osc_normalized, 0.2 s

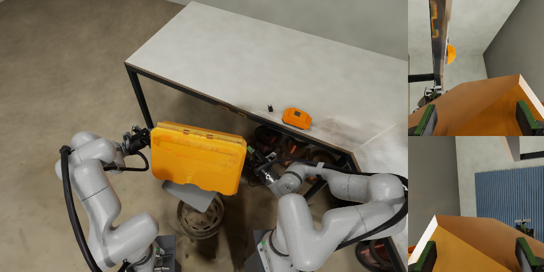R 459 -204 1009, 70 64 32, 16 30 -94, 90. L 598 245 1003, 21 -93 30, 4 31 95, 91. Camera -178 22 2120, 55 -2 -83, -5 -100 -2

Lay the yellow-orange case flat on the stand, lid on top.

[0.002, -0.001, 0.000, 0.003, 0.005, 0.000, -1.00, 0.000, 0.000, 0.000, 0.000, 0.000, 0.000, -1.00]
